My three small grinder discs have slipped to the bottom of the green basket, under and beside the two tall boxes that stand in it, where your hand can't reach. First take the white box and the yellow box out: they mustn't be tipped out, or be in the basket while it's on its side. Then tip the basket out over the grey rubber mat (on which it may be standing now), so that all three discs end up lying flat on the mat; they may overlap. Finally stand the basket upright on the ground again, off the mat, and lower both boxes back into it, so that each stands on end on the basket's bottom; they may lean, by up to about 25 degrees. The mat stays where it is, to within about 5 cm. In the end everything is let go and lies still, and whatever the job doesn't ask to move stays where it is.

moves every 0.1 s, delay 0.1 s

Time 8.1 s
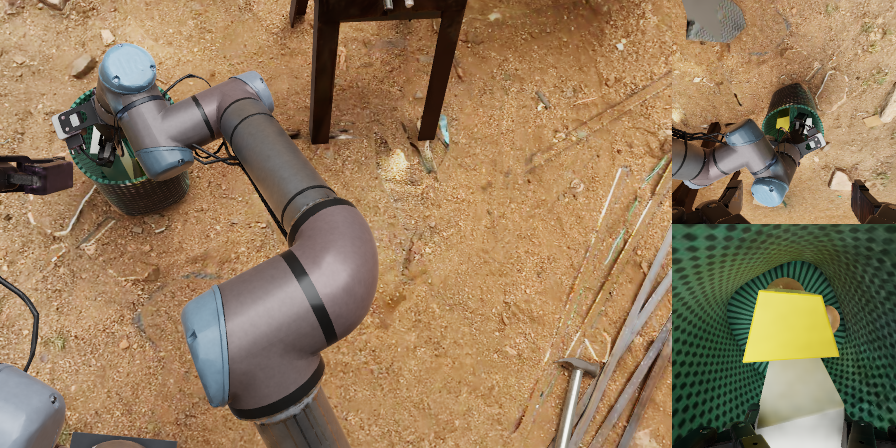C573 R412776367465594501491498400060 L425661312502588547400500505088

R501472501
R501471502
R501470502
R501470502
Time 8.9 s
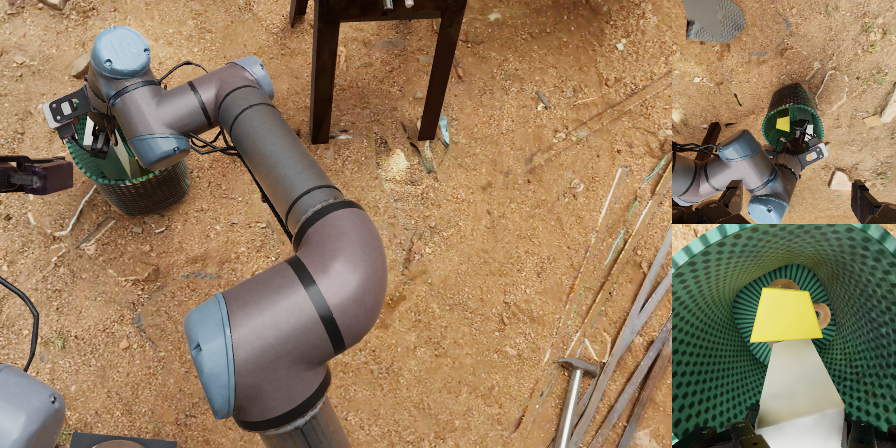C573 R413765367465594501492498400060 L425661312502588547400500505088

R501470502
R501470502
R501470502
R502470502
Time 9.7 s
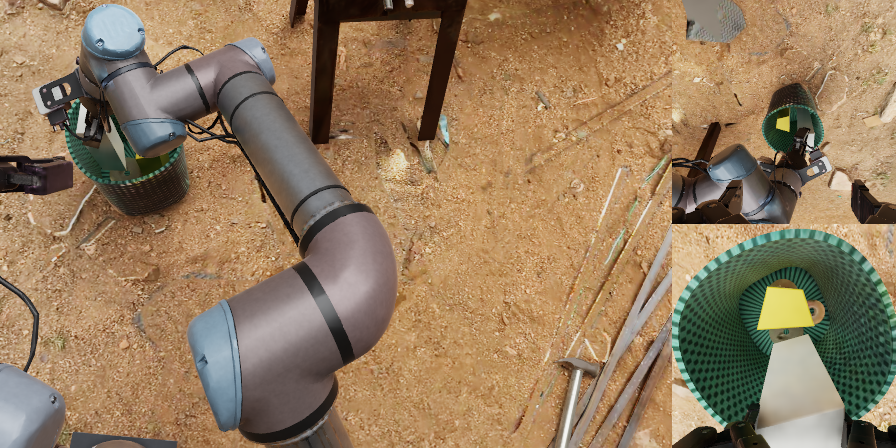C573 R413754367465594501491498400060 L425661312502588547400500505088

R501470502
R501470502
R502470502
R502471502
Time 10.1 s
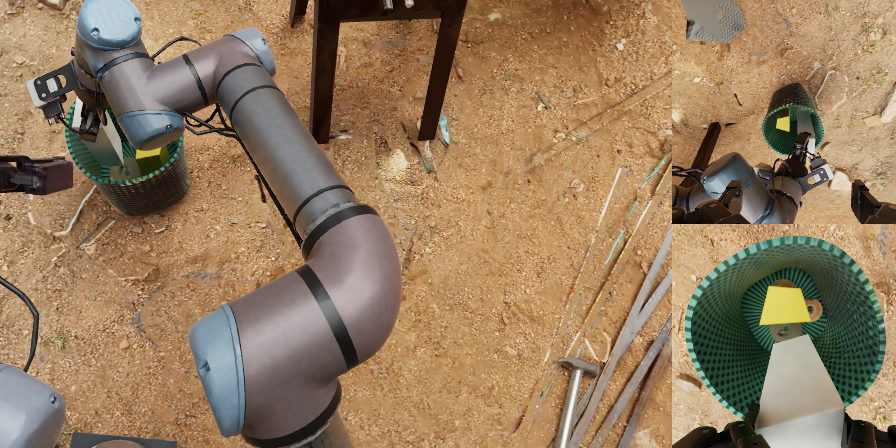C573 R413748367465594501491498400060 L425661312502588547400500505088

R502470502
R502470502
R501470502
R501470502
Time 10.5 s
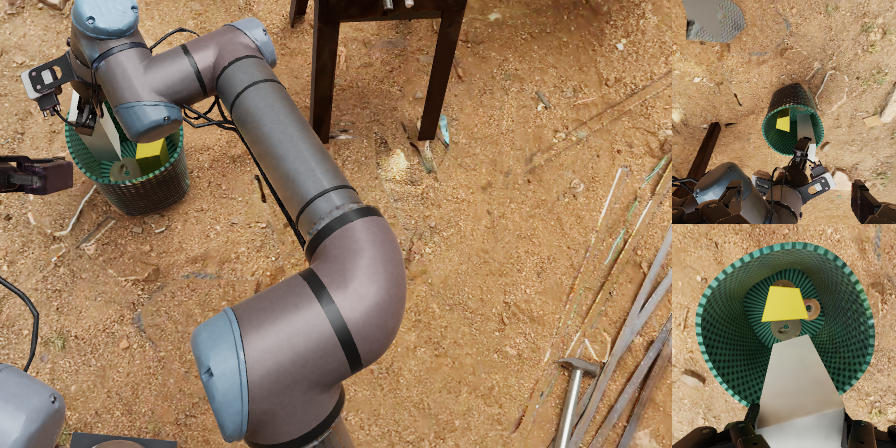C573 R414741367465594501491498400060 L425661312502588547400500505088

R501470502
R502470502
R502470501
R502470501
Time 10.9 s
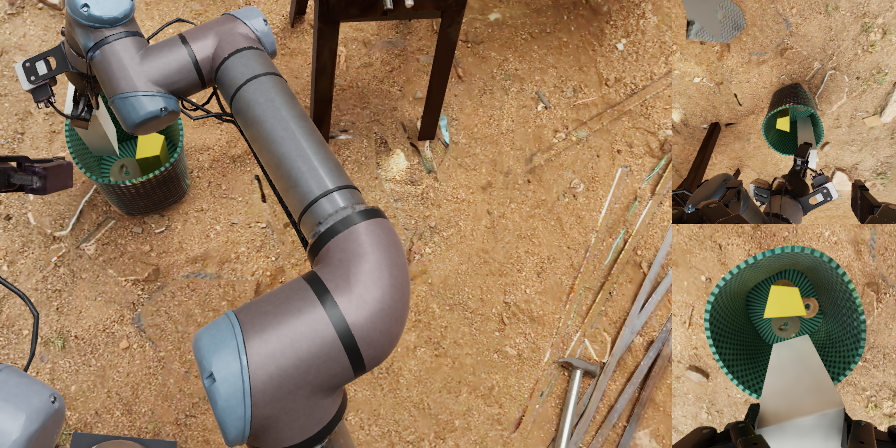C573 R414735367465594501491498400060 L425661312502588547400500505088

R502470501
R502470501
R502470502
R502470502
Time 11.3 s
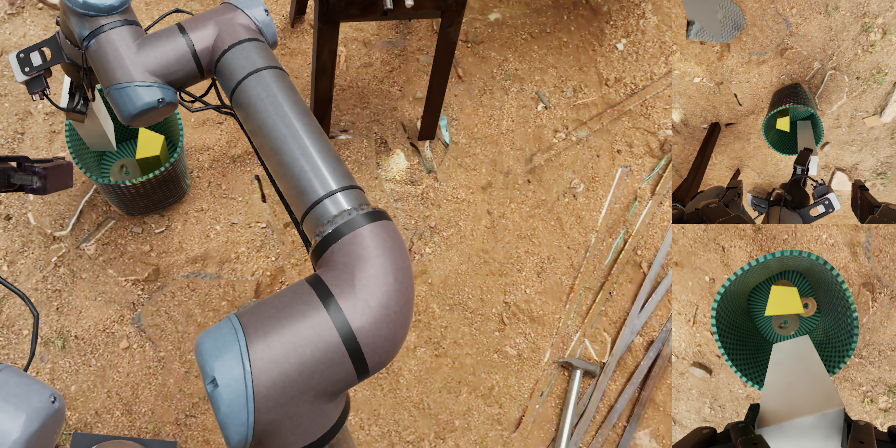C573 R414730367465594501491498400060 L425661312502588547400500505088

R501470502
R501470501
R501476501
R501482501
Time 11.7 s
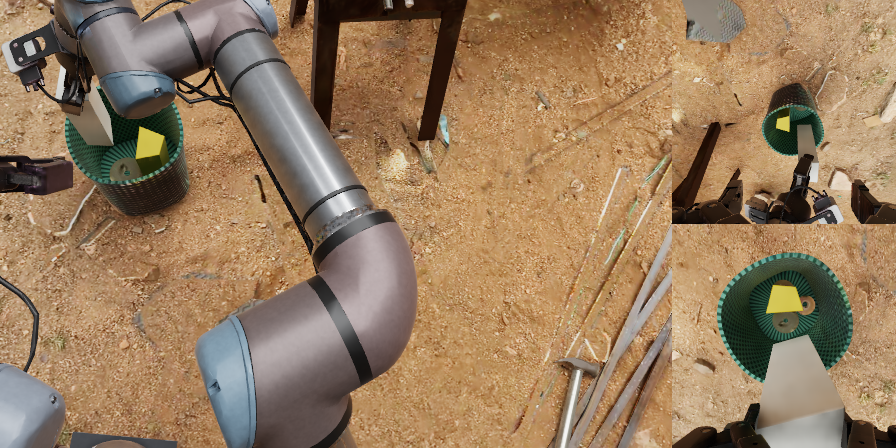C573 R415724367465594501491498400060 L425661312502588547400500505088

R501488501
R501491501
R501494501
R500496500
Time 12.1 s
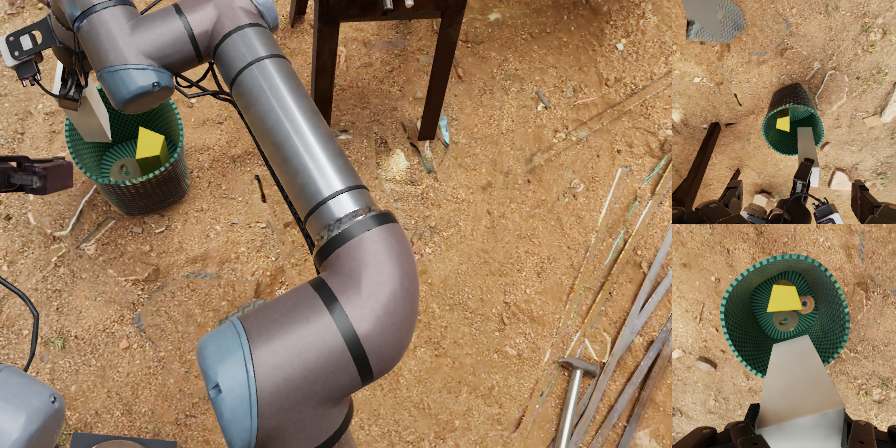C573 R415721368465594501491498400060 L425661312502588547400500505088

hold
hold
hold
R500502500
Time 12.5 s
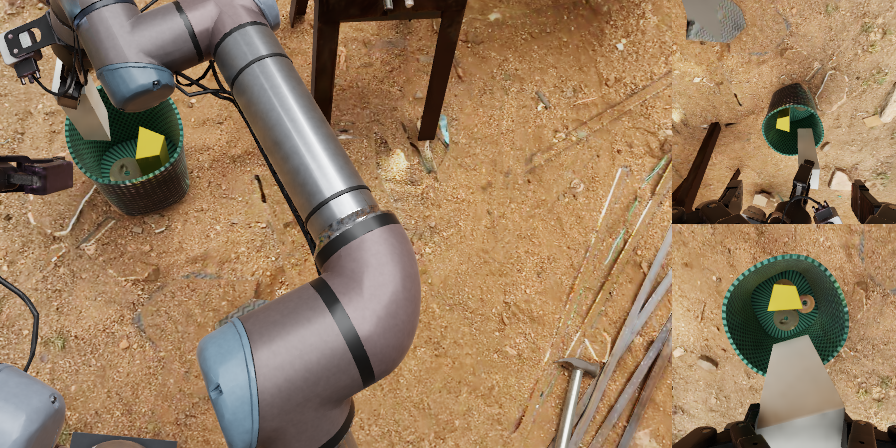C573 R415720368465594502491498400060 L425661312502588547400500505088

R500502500
R500502500
R500502500
R500502500
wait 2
R504502501
R514501503
R530500507
R551498511501500499490
R572494513
R594495512501500498490
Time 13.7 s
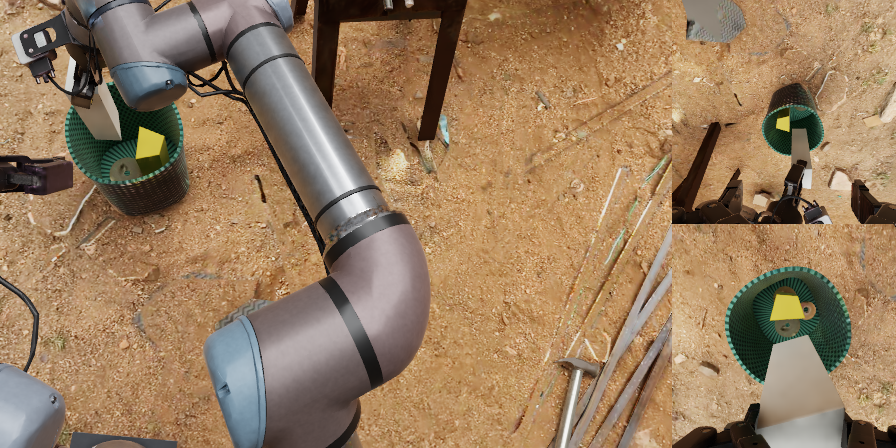C573 R421721369465594501491498400060 L425661312502588547400500505088

R613496508501500497490
R630498501501500497490
R604498498
R613501490501500497490
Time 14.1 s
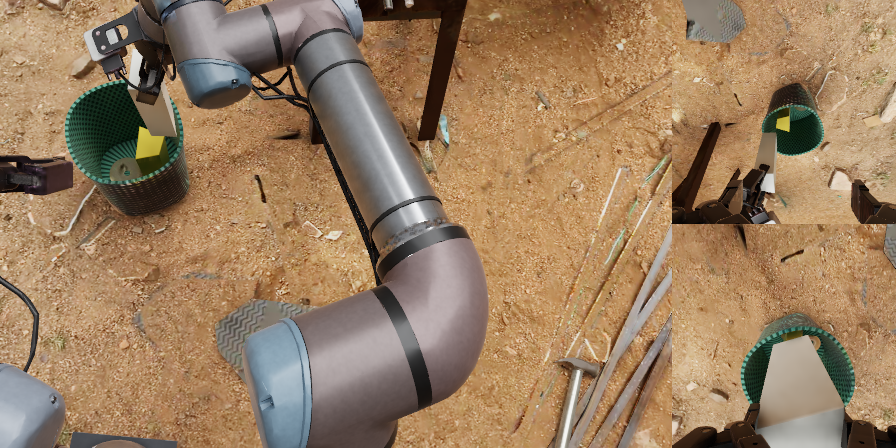C573 R446720371467594502491499400060 L425661312502588547400500505088

R620504479
R635508466501500497490
R609507469
R614511457
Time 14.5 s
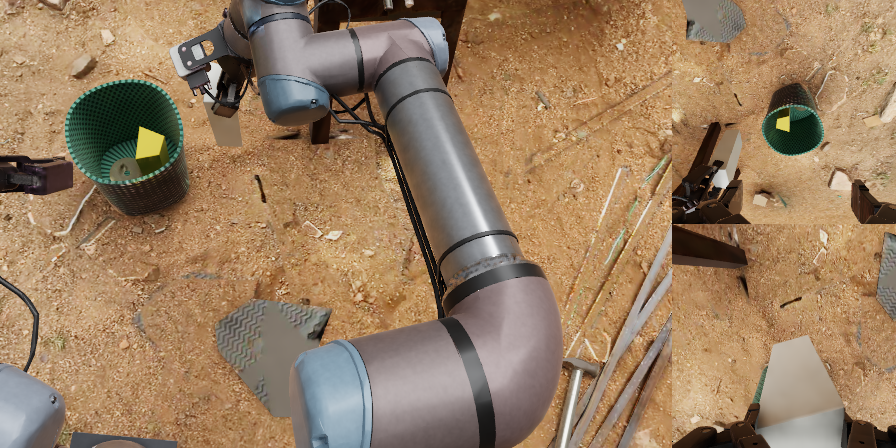C573 R478722365469595502491499400060 L425661312502588547400500505088

R615516444500500498490
R591514452
R596519439
R595524426
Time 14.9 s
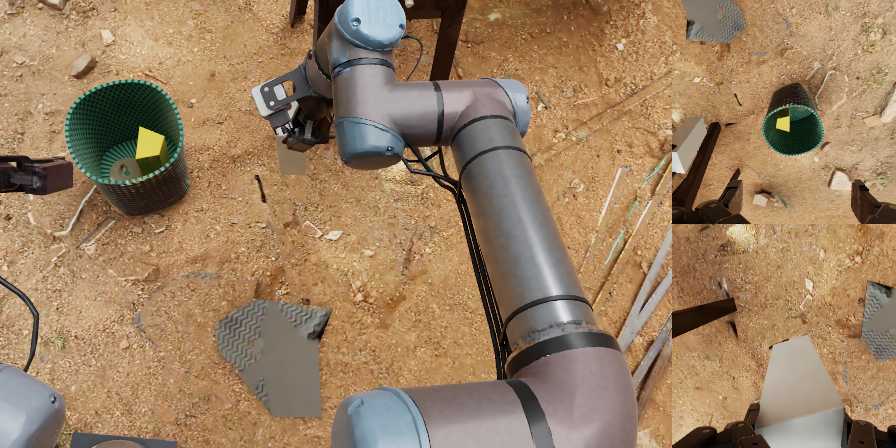C573 R500725354471596502491499400060 L425661312502588547400500505088

R597530411499500499490
R575525426
R570529419
R562533414
